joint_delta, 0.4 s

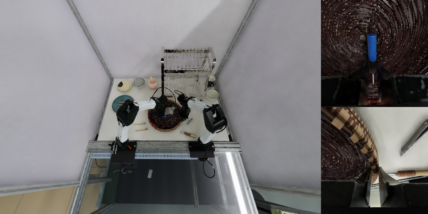R joints 26 97 59 -52 0 52, 219 -168 46, -1 0 -100, -44 -90 0, 14. L joints -45 116 77 -39 15 49, 268 19 21, -4 -34 -94, -100 9 1, 13. Camera -190 -4 979, 50 2 -87, 1 -100 -2

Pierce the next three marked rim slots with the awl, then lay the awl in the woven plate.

R503509507484513508486 L513465523441508494487
